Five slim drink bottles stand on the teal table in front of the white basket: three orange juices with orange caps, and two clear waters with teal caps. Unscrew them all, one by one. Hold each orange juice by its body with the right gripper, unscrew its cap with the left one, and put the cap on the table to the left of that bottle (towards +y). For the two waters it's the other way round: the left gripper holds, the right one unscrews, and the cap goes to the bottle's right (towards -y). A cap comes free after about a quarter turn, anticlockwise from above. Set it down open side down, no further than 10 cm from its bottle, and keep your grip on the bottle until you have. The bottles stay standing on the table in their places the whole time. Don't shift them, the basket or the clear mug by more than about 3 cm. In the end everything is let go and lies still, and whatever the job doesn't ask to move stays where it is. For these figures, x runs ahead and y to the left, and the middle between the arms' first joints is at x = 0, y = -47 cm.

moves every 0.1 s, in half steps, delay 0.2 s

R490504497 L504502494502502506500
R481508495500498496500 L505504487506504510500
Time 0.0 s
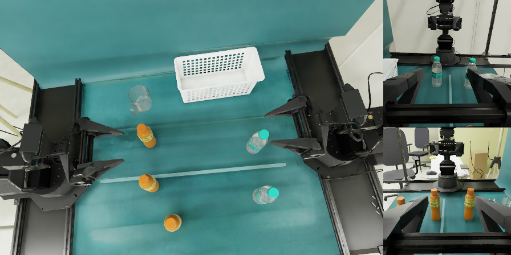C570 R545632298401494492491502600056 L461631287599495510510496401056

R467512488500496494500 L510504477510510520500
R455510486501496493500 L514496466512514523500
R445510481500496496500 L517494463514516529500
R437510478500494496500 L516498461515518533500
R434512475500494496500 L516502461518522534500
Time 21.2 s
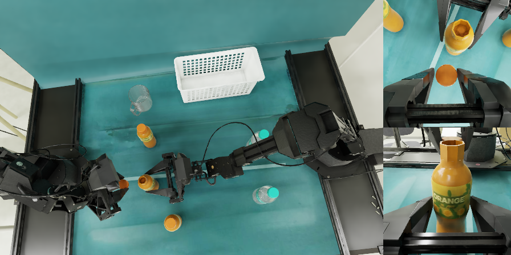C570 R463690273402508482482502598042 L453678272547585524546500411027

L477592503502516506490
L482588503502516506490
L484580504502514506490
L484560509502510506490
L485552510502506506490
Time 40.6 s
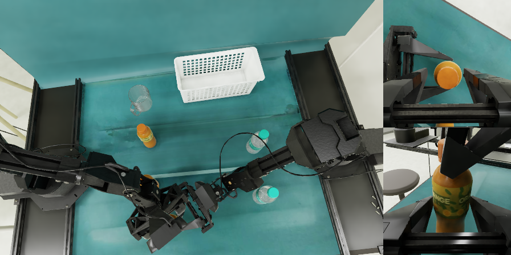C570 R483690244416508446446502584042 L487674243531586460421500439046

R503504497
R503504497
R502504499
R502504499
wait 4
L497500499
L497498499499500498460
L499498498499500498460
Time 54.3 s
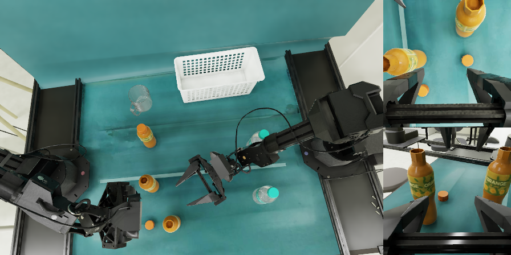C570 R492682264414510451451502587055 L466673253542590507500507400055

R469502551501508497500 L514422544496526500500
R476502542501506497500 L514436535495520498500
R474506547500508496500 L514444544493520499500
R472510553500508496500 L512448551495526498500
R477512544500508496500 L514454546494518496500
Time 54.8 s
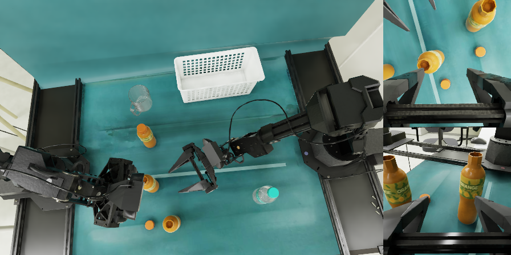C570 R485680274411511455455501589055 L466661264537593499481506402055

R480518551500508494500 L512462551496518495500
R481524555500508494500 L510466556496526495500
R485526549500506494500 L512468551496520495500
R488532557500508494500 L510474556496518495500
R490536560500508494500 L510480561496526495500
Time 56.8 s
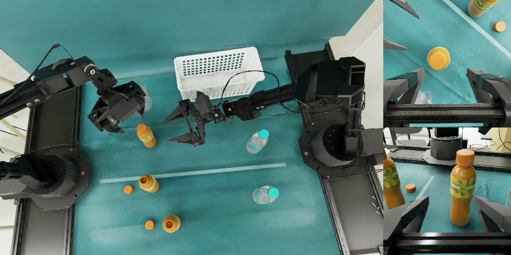C570 R479681313405509470470501595055 L459662312526593473429499430055

R501530519496502495500 L512488519501506493500
R503532518496504495500 L509488518501506491500
R502528514496504495500 L510486515501506491500
R502528510498502494500 L513486510501504493500
R502530506498502494500 L513484505501502493500
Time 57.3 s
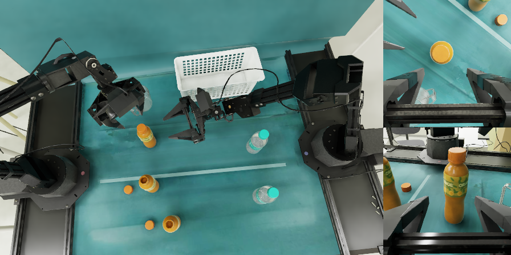C570 R479682316405509471471501596055 L458663315525592471426499433055

R502528506498502494500 L515484505503502492500
R502528504498502494500 L514484503503502492500
R502530506498502494500 L514484503501502493500
R502522504 L512486502
R502512504 L507492501
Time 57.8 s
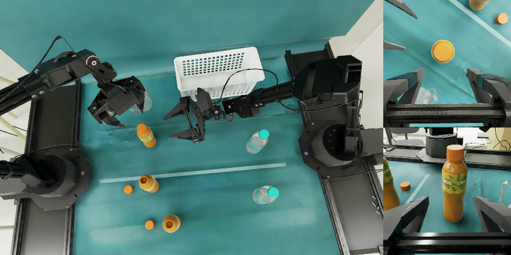C570 R479684317405510471471502596055 L458662316526592471425500433055

R501504502 L503498501
L502498499
hold
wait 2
R483508494 L505512496500500500490
R464512491501500502500 L510524492498500501490
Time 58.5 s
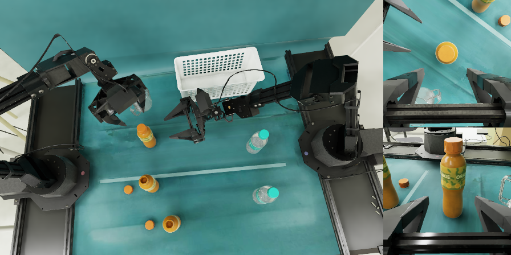C570 R479685317405511472472503596055 L459661316528592471425501434055

R446516483 L514538486498500501494
R440516475502498504500 L511548480
R453510474 L506540483
R460508475 L502534484
R462502481 L502532484
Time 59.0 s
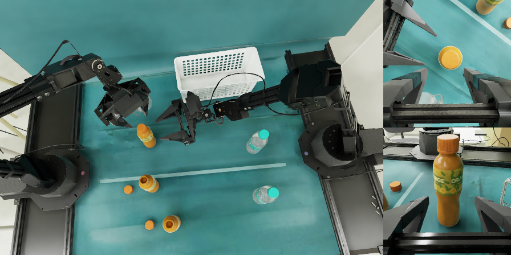C570 R470688316404509473473502596055 L462666315529591471426502433046

R465504482 L502530484
R469500482 L500526485
R481498486 L497520488
R485496484 L497518488
R483496485 L498518490
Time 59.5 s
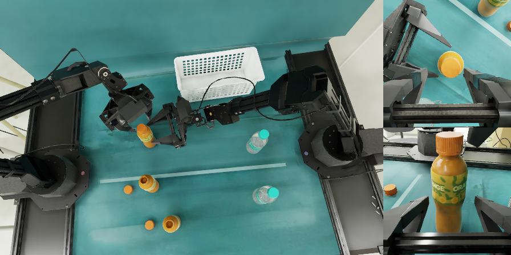C570 R463690314404509473473501596055 L464670314529591471425502433046

R481496484 L497520488
R480498482 L497520488
R483496485 L495520487
R490496487 L495516489
R494494491 L494512491
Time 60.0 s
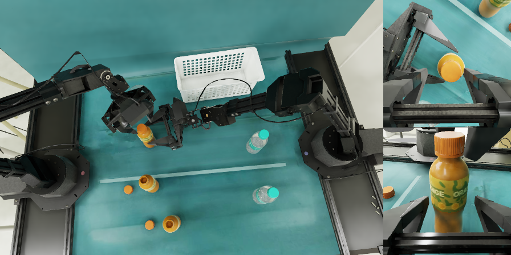C570 R460691313404509473473501596055 L464672313529591471426502433046

R497494493 L494510491
R497494493 L493510492
R497492493 L493510492
R497492493 L495506493
R497492493498500501460 L498504496
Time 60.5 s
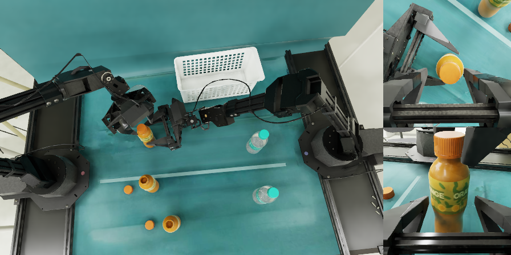C570 R460691313404509473473501596055 L464674312528591471425502433046

R497492493500500500460
R498494494500500500460
R500494496500500500460
R500494496500500500460
R500494496
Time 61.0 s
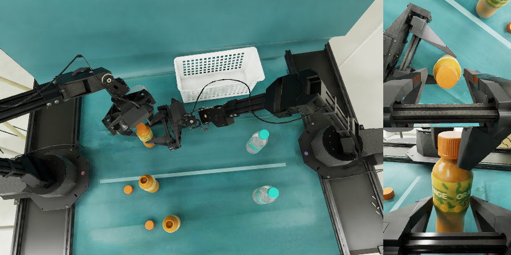C570 R459691313404510473473502596043 L464674312528591470425501434046

R500494496
R501496497
R500494496
R500494496
R500496496
R500494500
R502496504
R502496504
R502496504
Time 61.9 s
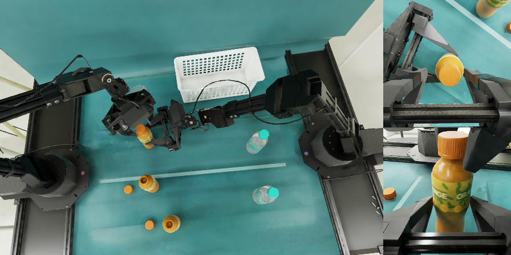C570 R459691312404510473473502596043 L464674312528591470425501434046

R500498504
R500496504
R500496504
R500496504 L497500499
R500496504 L497498497
L497498497500500500460
L497498499500500500460
L500496500500500500467
L500496500502500499474
L501496502502500499474
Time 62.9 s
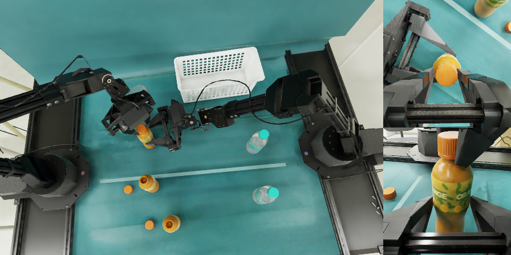C570 R459691312404510473473502596043 L463674311527591470425500434027

L501496502502500499474
L501496502500492500490
L501496502502484499490
L500498500500470500490
L501500502500462500490
L501500502500456500490
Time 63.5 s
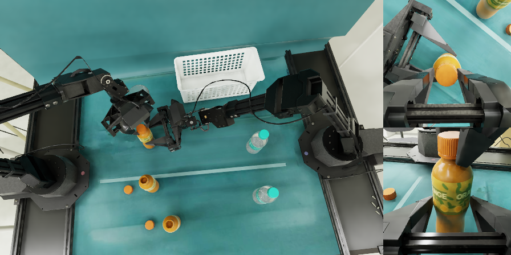C570 R459691312404510473473502596043 L463674311529592473431500428027

L501500502500456500490
L500500500502456499490
L500500500502458499490
L501500502502458499490
L499500503502458499490
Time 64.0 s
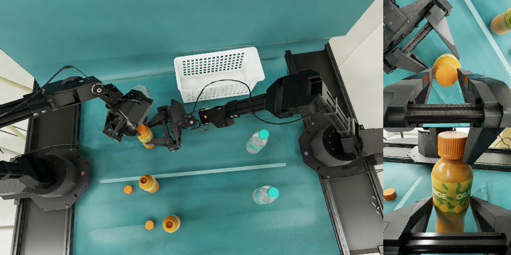C570 R459691312404510473473502596043 L464674312537592484460500408027

L501500502502458499490
L499500503502458499490
L498500501503458501490
L498502501503458501490
L499502503503460501490
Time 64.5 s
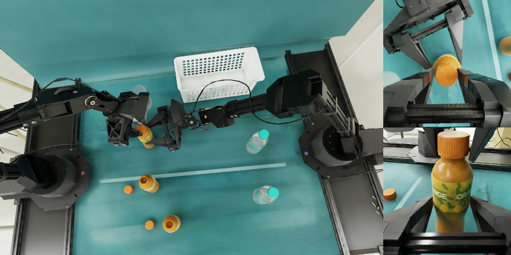C570 R459691312404510473473502596043 L464674312540592498495500400027

R501504502 L499500503503460501490
L499500503503460501490
L499500503503460501490
L499500503504460500490
L499502503504460500490
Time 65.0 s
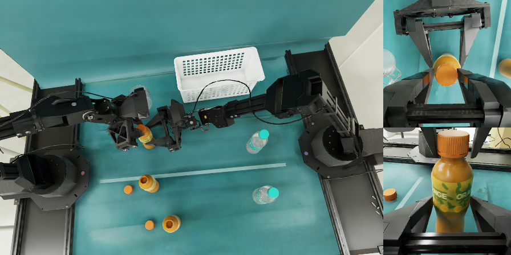C570 R459691312404510472472502596043 L464673312539592510526499403027

L499504503503460503490
L499504503503462503490
L499502503503462503490
R500502504 L500502504503462503490
R500500504 L500504504504460505490
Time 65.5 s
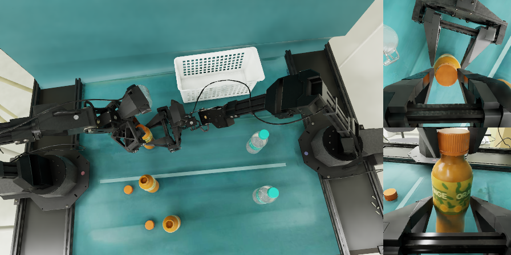C570 R459691311404510472472502596043 L464673313534591523557499418027

R500502504 L502504504504460505490
R500500504 L502506504502466506490
R500500504 L502506504502470506490
R500500504 L501496502502482504490
L503486501502494504490
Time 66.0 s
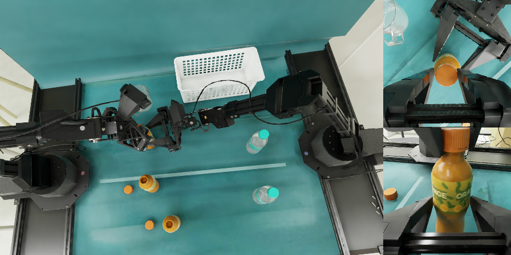C570 R459691311404510472472502596043 L463673313525591532580499440027

L503472503
L505462502
L505470502
L505482502
R498502490 L508488503
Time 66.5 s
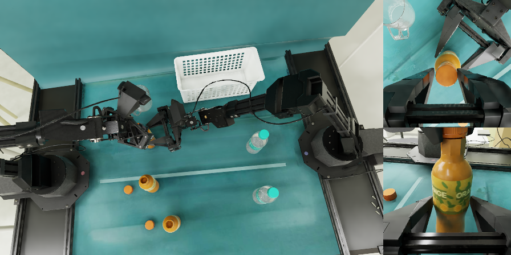C570 R459691313404510473473502596043 L463669313521592533584501445027

R498502484 L509490505
R498502486 L509490505
R497500488 L509490505
R498500490 L506492504
R500500494 L504496505
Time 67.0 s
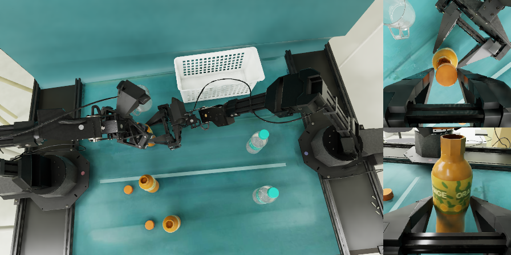C570 R459691313404510473473502596043 L463668313521592533584501445027

hold
hold
hold
L478500498
L455500495
L432518493
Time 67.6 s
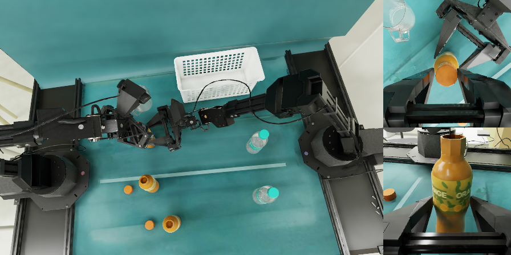C570 R459691312404509473473501596043 L463667313522592534583501444027

L422540493
L429544496
L441560498
L449574497
L452584498
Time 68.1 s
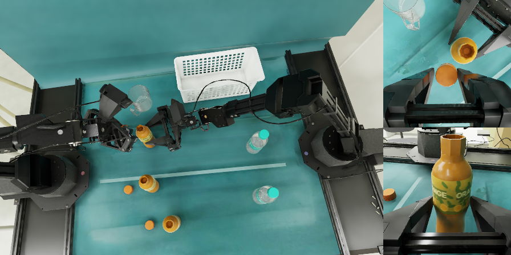C570 R459691312404510473473501596043 L451671312523591534582500443027

L462562498
L470566499
L472578501
L470594499498496505490
L474572500498496505490
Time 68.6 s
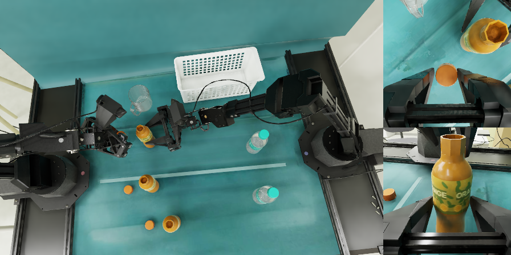C570 R459691312404510473473501596043 L446685311524591534582500443027

L478568500498498505490
L480568499498498505490
L480568499498498505490
L480560499499498507490
L480552499499498507490
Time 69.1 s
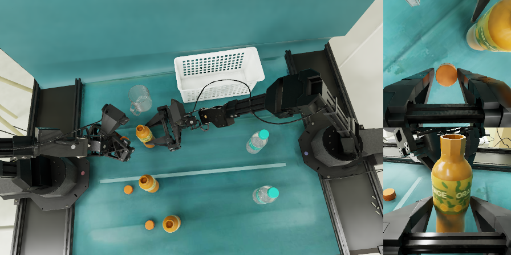C570 R459691312404510473473501596043 L445698311525591534582499443027

L480540498499498507490
L480534498498498505490
L477532496498498505490
L477532496499498507490
L477532496499496507490
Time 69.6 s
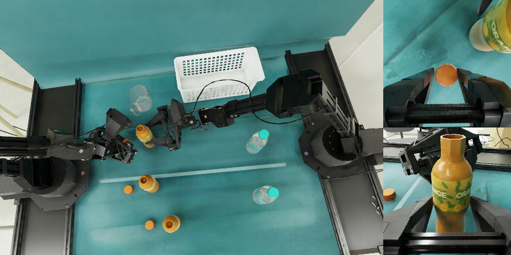C570 R459691312404510473473502596043 L445704311525591534582499443027

L478530498499498507490
L477530496499498507490
L479526496498498505490
L477520496499498507490
L476516495499498507490
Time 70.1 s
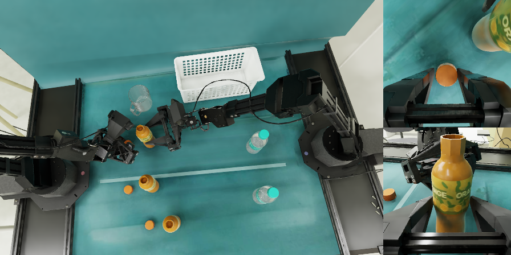C570 R459691312404510473473502596043 L445708311524591534583499444027

L477512496499498507490
L477512496498498505490
L477514496498498505490
L483510496
L488506498499498503520
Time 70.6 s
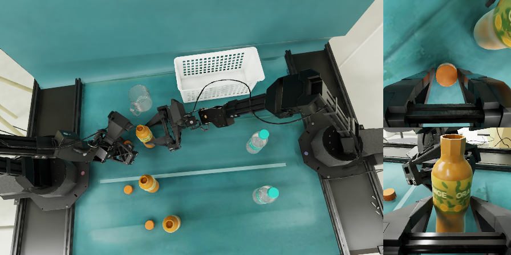C570 R459691312404510473473502596043 L444709311523591534582500443027

L494502500499498503520
L496502502499498503516
hold
hold
hold
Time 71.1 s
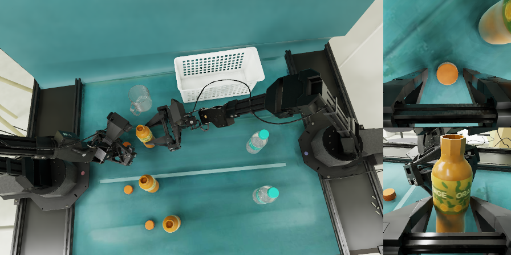C570 R459691312404510473473502596043 L442710311522592533582501443044

hold
R500502500500500500514
R500498500498500501514
R500500500500500500512
hold
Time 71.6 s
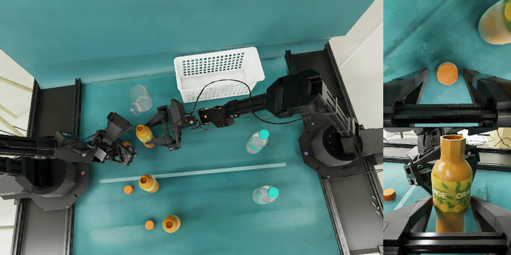C570 R459690312404509473473502596053 L442710311522592533582501443044

hold
hold
hold
hold
hold
hold
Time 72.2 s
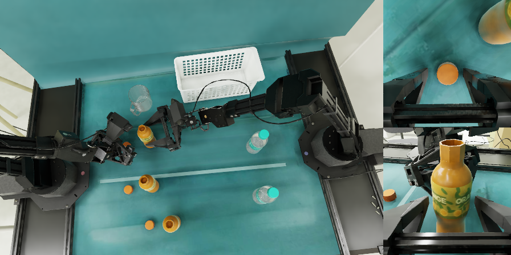C570 R459690312404509473473502596055 L442710311522592533583501444044

hold
R510500504 L500490500
R521498509 L499484498
R544494517 L498464496
R563484526 L502448495
R569472530499504498500 L511428489501502493500
R567466527498506494500 L519416484500504489500
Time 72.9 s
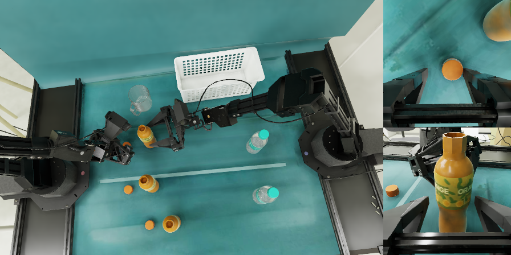C570 R465691313404510472472502596055 L440706311519592534583503445044

R559468517497506493500 L523420482500508489500
R547472509496510484500 L531422481501510487511
R538472508494514479500 L538418482502512484511
R535468505495518476500 L544412480503516481507
R526480500496512484500 L535436486503512486500
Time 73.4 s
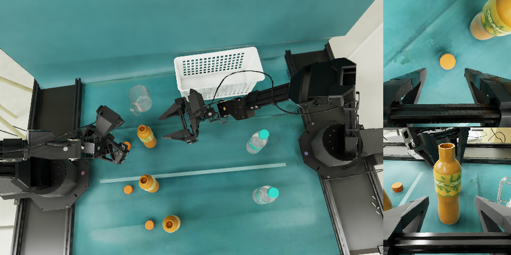C570 R475684318404515477478505597055 L441692308523591533582500442051

R523480493495512483500 L538438487505514485500
R526480494493516477500 L546428486506516483500
R526474494493518477500 L548422485505518481500
R529474491494520474500 L555420486505518481500
R531476492493522473500 L559420487506518478500
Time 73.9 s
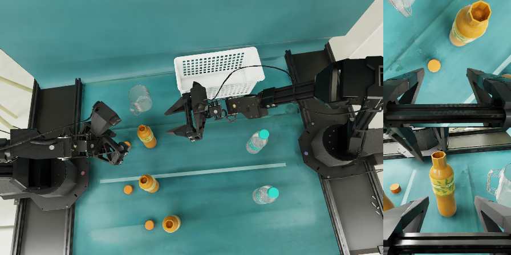C570 R480676319405530490493512599055 L448678305535588533575494434055

R529480492493518477500 L554428489507518480500
R533482491493520477500 L560432488507520480500
R537482491493524473500 L572430490508520477500
R532486489495518478500 L562444492507516480500
R534482488498520479500 L569452494506518478500
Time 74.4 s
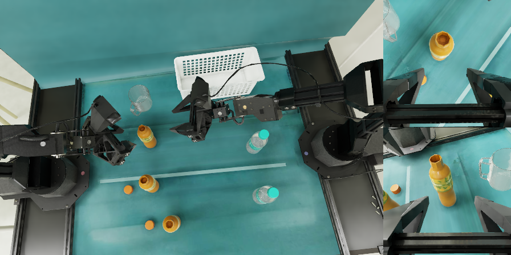C570 R486670318411546504514519597055 L458665304548582531566489426055

R539478490497524476500 L582458495508522477500
R530482490496518480500 L568464496505518481500
R534480484492520481500 L571470499506516478500
R542480487492526480500 L581476504508516477500
R536482488495522483500 L572478501507514480500
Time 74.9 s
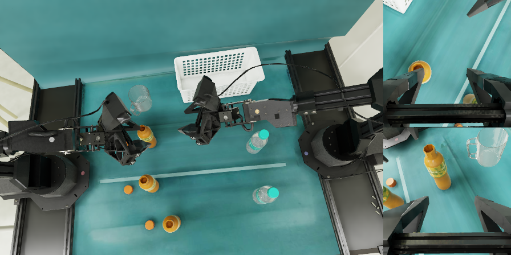C570 R495666316421560516532518593055 L471661304560575527556485418055

R540484488498520484500 L574482502507516480500
R547486489496524480500 L583490503508518477500
R541486490498522484500 L575488504506516478500
R547488487498522484500 L577490503507514475500
R554492489497524482500 L583496503507516475500
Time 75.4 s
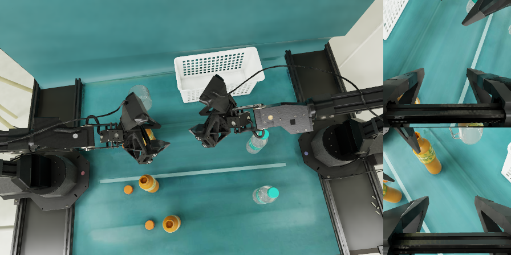C570 R505661314434571526552517584055 L485662304571567523544484412055

R550492490498522484500 L578494501507516475500
R551496488498524484500 L577496503509512475500
R558498489497526482500 L583498503510512472500
R556498488498524484500 L578498501511512474500
R560500488498524486500 L580498500513512473500
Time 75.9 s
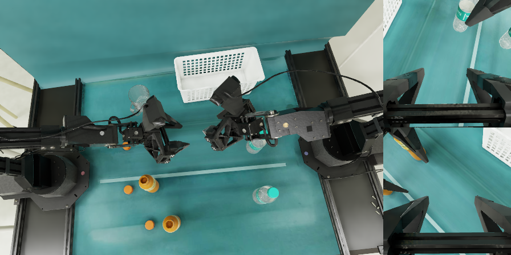C570 R516660311447578534567514573055 L498667305579558519534484407055

R566504486496526484500 L582502499512510471500
R562508488498524484500 L578500496512510471500
R569516489498524484500 L579500494514510471500
R577522488497526482500 L582504488516510470500
R573522490499526481500 L578500485516508470500
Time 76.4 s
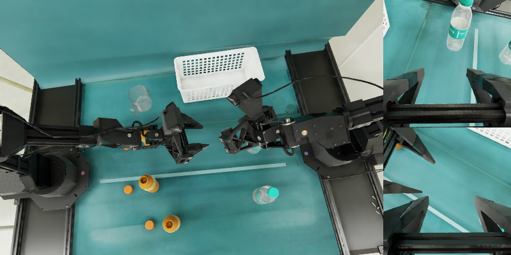C570 R531658307463585539583511555055 L515674307589543517525488404055

R573524490499526481500 L575502482516508470500
R572524490500524483500 L569500483516508470500
R565522491500520485500 L562496483515506472500
R553522493501516487500 L553488483512506476500
R543520495502514488500 L545482484510506477500
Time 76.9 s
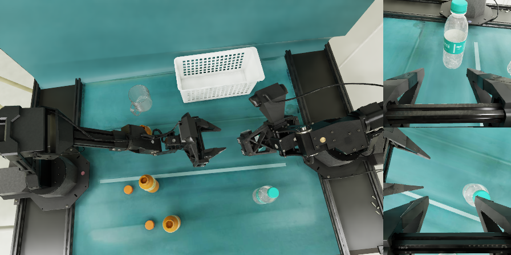C570 R547659304479589540593506537055 L528683307595527517519495402055

R536520498504510488500 L537480485509504479500
R530518501504508488500 L533476485508504482500
R527518502504508490500 L527472482507504484500
R522516502505506491500 L526470483507504484500
R520518501505506491500 L526470483507504484500
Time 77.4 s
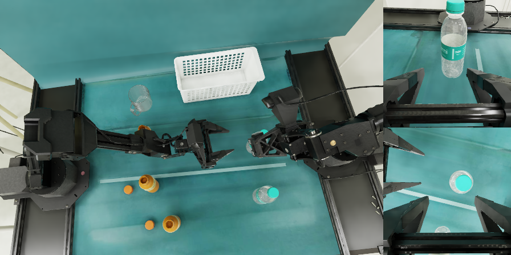C570 R554660302486591539596503529055 L533686307596520518518499402055

R520518502505506491500 L526470483507504484500
R520518502504506490500 L526470483507504484500
R516516502505504491500 L521466483503504486500
R510514504505502491500 L515462483502504488500
R507514506506500493500 L513462484502504488500
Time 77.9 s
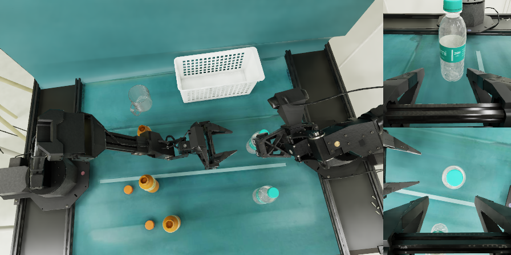C570 R557661301489592539597501525055 L536688306597515518518501402055

R505514507508500493500 L513462484502504488500
R502514506506500493500 L513462484502504488500
R502514506506500493500 L513462484503504490500
R502512506507500495500 L509466485501502493500
R502510506505500496500 L507472491501502493500
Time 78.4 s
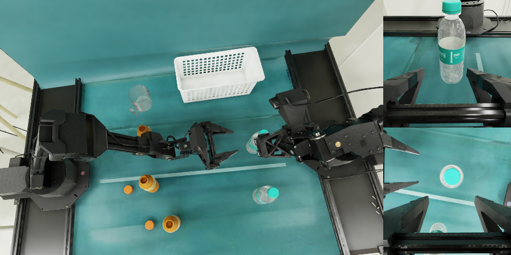C570 R558661301490591539597500525055 L537687306598513517517501401055

R501506502 L503476497
L503482501
L502488504
L501494502
hold
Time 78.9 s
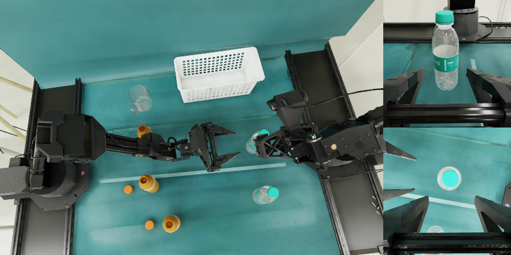C570 R558663302491591541597498525055 L537684304598511516516501401055

hold
hold
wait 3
R499510507501500502490 L517510506
R495518515500500504490 L534520510498498501500
R494528522498502505494 L553538513
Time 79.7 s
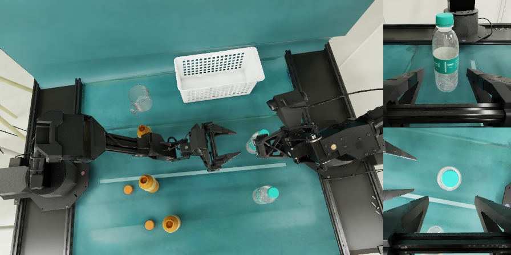C570 R558663302492591541597498525053 L538683304598510516516501401055

R493532525 L555552514
R496526521 L545548510
R496522517 L539542510
R495520515 L535536507
R495518513 L531534507
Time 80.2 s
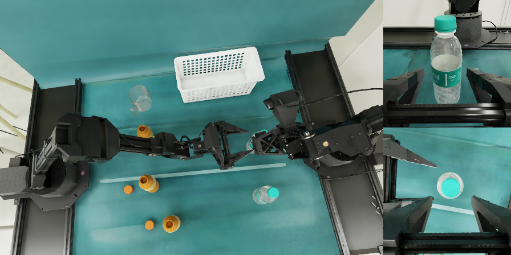C570 R557669305490591541597500525046 L548686306598509517516501401055

R496516512 L525532507
R499512509 L517528506
R499510509 L513526505
R497510508 L513526505
R497510510 L513528505
